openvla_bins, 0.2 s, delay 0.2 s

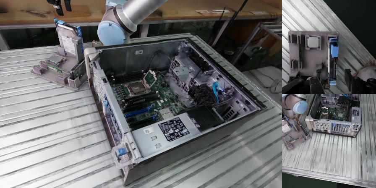R -291 -319 592, -7 68 73, 30 -68 67, 46. Camera 494, 16 -65 -74

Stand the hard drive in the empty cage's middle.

127 128 129 128 129 128 130
